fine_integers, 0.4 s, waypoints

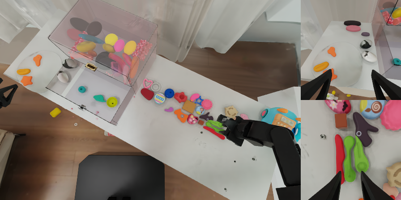R 370 -522 42, 12 21 -97, 87 -50 0, 33. L 522 373 163, 83 -31 -46, -35 -94 0, 68. Camera 339 -188 686, 24 0 -97, 2 -100 1
37033,-52154,4185,-25955,-15035,-3147,3266,52176,37257,16336,24951,-4476,15179,6823

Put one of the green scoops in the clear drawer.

37251,-52184,4435,-25910,-15010,-3306,3222,52178,37264,16324,24962,-4473,15163,6924
